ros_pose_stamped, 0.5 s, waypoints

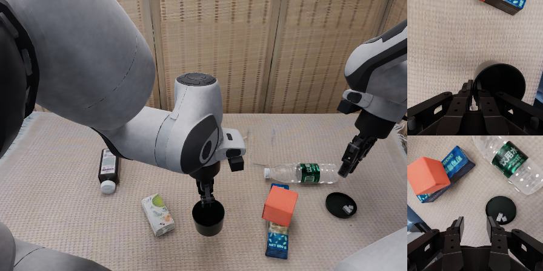R 345 -340 167, -20 26 -94, 59 -73 -33, 35. L 288 21 134, -2 -5 -100, -99 -12 3, 5. Camera -156 42 725, 75 -3 -66, -4 -100 0
right_pose: {position: {x: 0.3450, y: -0.3404, z: 0.1668}, orientation: {x: -0.930, y: -0.328, z: 0.051, w: 0.159}}
right_gripper: {position: 0.0346}
left_pose: {position: {x: 0.2883, y: 0.0211, z: 0.1338}, orientation: {x: 0.749, y: -0.662, z: 0.006, w: 0.026}}
left_gripper: {position: 0.0050}

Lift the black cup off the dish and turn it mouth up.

right_pose: {position: {x: 0.3421, y: -0.3713, z: 0.1166}, orientation: {x: -0.905, y: -0.425, z: 0.002, w: 0.006}}
right_gripper: {position: 0.0345}
left_pose: {position: {x: 0.2926, y: 0.0218, z: 0.0704}, orientation: {x: 0.753, y: -0.657, z: -0.019, w: 0.022}}
left_gripper: {position: 0.0000}
